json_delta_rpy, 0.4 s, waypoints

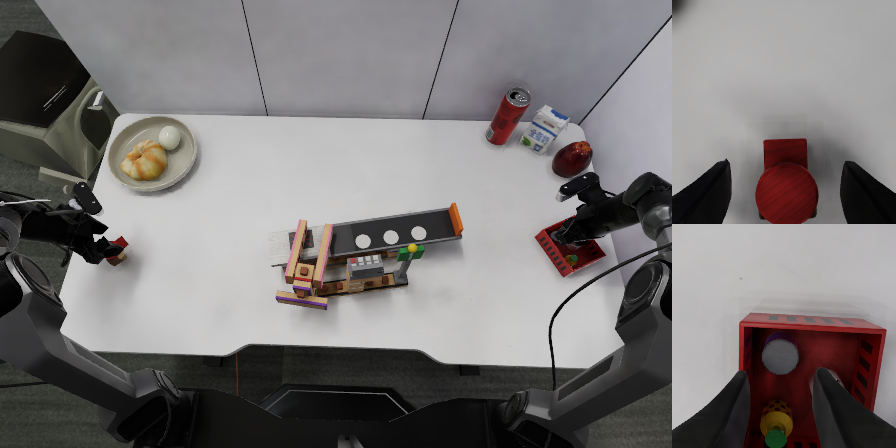R 363 -455 71, 15 9 -98, 52 -86 0, 31. L 307 487 79, 22 -23 -95, -71 -70 1, 56. Camera 2 0 859, 42 3 -91, 4 -100 -1

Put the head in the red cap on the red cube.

{"right": {"position": {"x": 0.0, "y": 0.2, "z": -0.2}, "rotation": {"roll": 0.0, "pitch": -0.1, "yaw": 0.0}, "grip": 0.30}, "left": {"position": {"x": -21.3, "y": 20.5, "z": -3.3}, "rotation": {"roll": -0.7, "pitch": -1.0, "yaw": 2.5}, "grip": 0.57}}
